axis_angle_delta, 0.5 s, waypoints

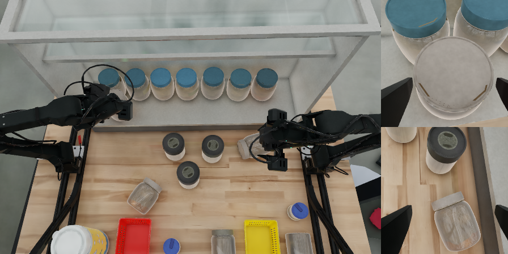R 26 -227 208, 20 52 -83, 98 -6 20, 79. L 172 276 215, 69 -11 -71, -14 -99 1, 79. Camera -300 -21 1051, 41 3 -91, 1 -100 -2

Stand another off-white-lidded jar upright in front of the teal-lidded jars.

right position: -0.1 2.6 -8.9; rotation: -0.83 -0.52 0.18 34.6; gripper: 8.0
left position: -7.6 -1.4 3.1; rotation: 0.03 -0.03 -1.00 34.8; gripper: 8.0
